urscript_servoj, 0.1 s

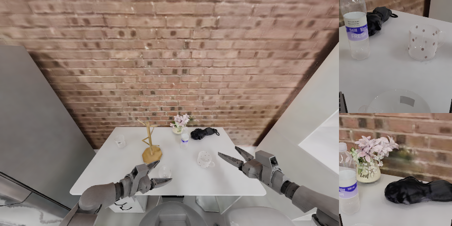R joints -103 -9 36 -138 20 -21 36, 402 -330 220, 88 29 -37, 31 -95 0, 119. L joints 94 8 -9 -132 11 14 -58, 341 57 130, 53 -72 -45, -81 -59 0, 116. Base. Camera 51 26 721, 84 -1 -54, -1 -100 0
servoj([-1.7957, -0.1600, 0.6323, -2.4085, 0.3570, -0.3604, 0.6355]) # right
rq_move(3) # right
servoj([1.6456, 0.1375, -0.1571, -2.3085, 0.1879, 0.2377, -1.0042]) # left
rq_move(8) # left
set_base([0.000, 0.000, 0.0000])

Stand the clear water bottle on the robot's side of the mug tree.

servoj([1.7007, 0.1423, -0.2470, -2.4061, 0.1327, 0.2748, -1.0576]) # left
rq_move(5) # left
